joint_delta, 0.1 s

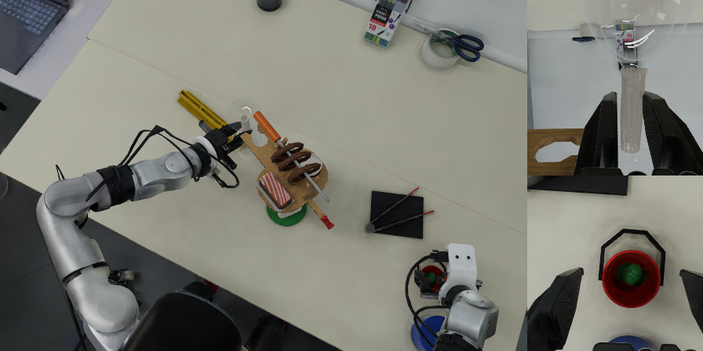R joints -69 -77 70 33 63 41 38, 336 -327 65, 42 18 -89, 38 -93 -1, 73. L joints -81 74 -92 -4 83 10 -12, 416 142 155, 89 -34 -31, 35 94 -3, 16. Camera 106 -58 940, 29 14 -95, 45 -89 0

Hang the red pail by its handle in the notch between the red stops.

R513535503540494478494501 L500500500500500500500484
